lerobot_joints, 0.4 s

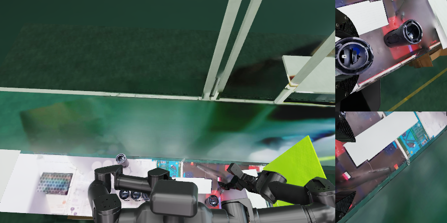R joints 8 -114 48 -133 -61 0 -1, 250 -317 213, 33 38 -86, 77 -64 0, 85. L joints -43 29 -91 -133 4 65 -41, 135 -90 167, -24 -45 -86, -90 43 2, 59. Camera -4 28 1489, 48 -1 -88, 1 -100 1
{"right_j1.pos": 7.9, "right_j2.pos": -113.7, "right_j3.pos": 48.0, "right_j4.pos": -132.8, "right_j5.pos": -60.9, "right_j6.pos": -0.4, "right_j7.pos": -1.3, "right_grip.pos": 81, "left_j1.pos": -42.6, "left_j2.pos": 28.9, "left_j3.pos": -90.8, "left_j4.pos": -132.6, "left_j5.pos": 3.9, "left_j6.pos": 65.2, "left_j7.pos": -41.1, "left_grip.pos": 57}

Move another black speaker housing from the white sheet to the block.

{"right_j1.pos": 7.9, "right_j2.pos": -113.7, "right_j3.pos": 48.0, "right_j4.pos": -132.8, "right_j5.pos": -60.9, "right_j6.pos": -0.4, "right_j7.pos": -1.3, "right_grip.pos": 81, "left_j1.pos": -60.8, "left_j2.pos": 38.5, "left_j3.pos": -93.7, "left_j4.pos": -113.2, "left_j5.pos": 3.4, "left_j6.pos": 21.3, "left_j7.pos": -62.5, "left_grip.pos": 50}
